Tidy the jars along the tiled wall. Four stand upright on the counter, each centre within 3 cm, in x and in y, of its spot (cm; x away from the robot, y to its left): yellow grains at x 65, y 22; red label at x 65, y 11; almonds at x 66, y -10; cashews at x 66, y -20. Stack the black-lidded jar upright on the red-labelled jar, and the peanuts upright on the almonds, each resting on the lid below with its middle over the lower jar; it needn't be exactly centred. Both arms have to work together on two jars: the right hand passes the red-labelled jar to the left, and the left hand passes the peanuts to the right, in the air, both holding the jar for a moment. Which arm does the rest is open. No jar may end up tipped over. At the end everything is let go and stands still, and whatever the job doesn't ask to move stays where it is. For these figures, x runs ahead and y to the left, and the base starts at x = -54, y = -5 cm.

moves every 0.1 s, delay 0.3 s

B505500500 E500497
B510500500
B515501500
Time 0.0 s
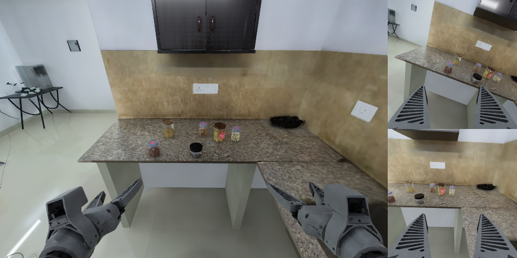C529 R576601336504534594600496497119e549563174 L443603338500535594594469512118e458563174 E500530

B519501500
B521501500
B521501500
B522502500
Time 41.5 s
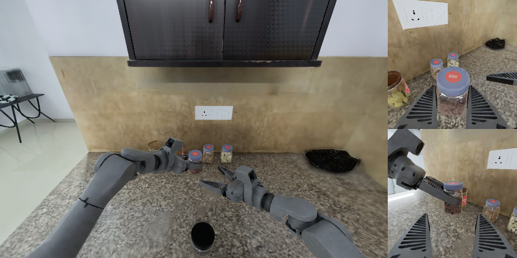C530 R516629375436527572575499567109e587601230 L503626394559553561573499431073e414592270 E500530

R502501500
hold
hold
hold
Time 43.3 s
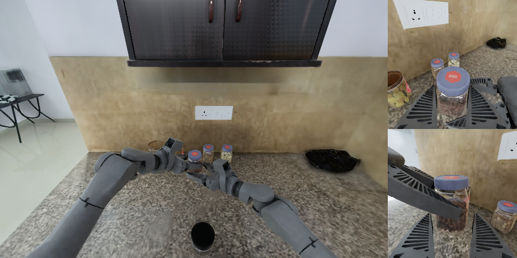C530 R500638394437528572575500566086e574605250 L502626395558553562573500431073e414592271 E500530

R500498502500500500484
R500499501500500500492
R500499501500500500492
R500499501500500500492
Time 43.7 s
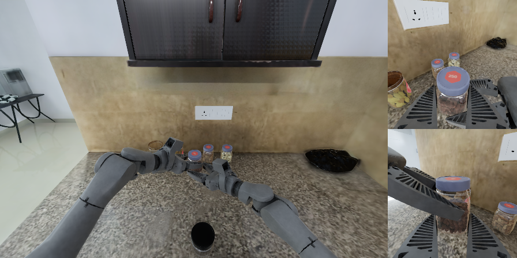C530 R500637394437528572575500566073e574605250 L502626395558553562573500432073e414592271 E500530

hold
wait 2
L501500499500501500523
L501500499500501500523
L500500500500500500516
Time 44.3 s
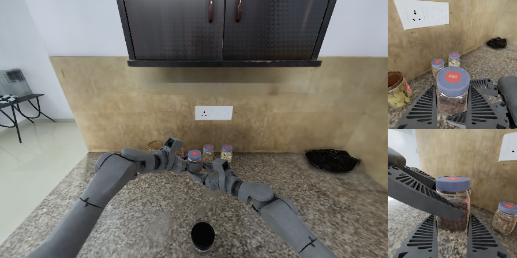C530 R500637394437528572575500566073e574605250 L502626395558553562573500432073e414592271 E500530

hold
hold
hold
hold
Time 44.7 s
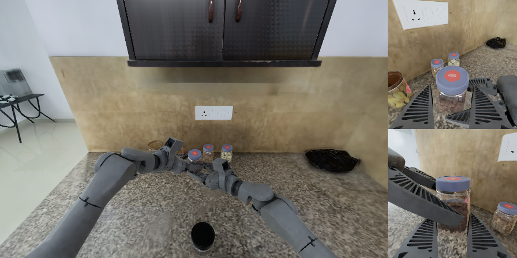C530 R500637395437528572575499566073e574605250 L502626395558553561572500431093e414592270 E500530

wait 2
L495495494
L489490487
L481486473
L477484463
R504499509500502500490 L481491451499499500527
R508497519500505500490 L486498443499498500527
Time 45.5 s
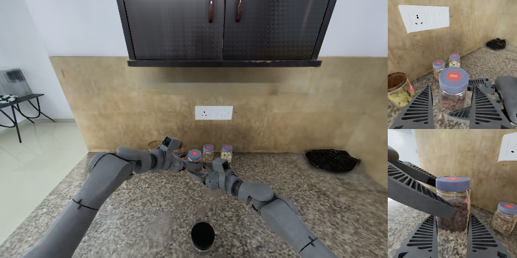C530 R500637395437528572575500566073e574605251 L498621391558552563573501432094e411592265 E500530

R515493537501512500490 L496511435498497500514
R521491550501518500490 L502520432498496500500
R523489557501522500490 L506527433499495499500
R523487559501524501490 L509530434500495499500
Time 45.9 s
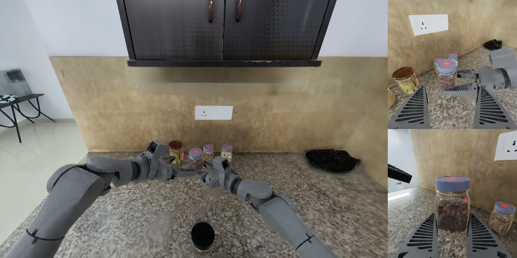C530 R502637400441528575579500562073e571605253 L491617374556552564575501433117e407592248 E500530

R522488558501523501490 L512533432499495499500
R521489558500522501490 L512532433499494499500
R519494554501515500490 L510533434499494499500
R516496551502508500490 L509535434499494500500
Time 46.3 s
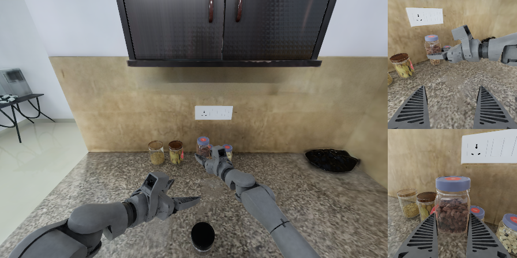C530 R514635425471528591595499530073e557603264 L494628346552551569580501440118e410585215 E500530

R514503537501504500490 L507538438499495500500
R509506524 L505539443499497500500
R504508513 L502532458499498500500
R503506507 L501524472
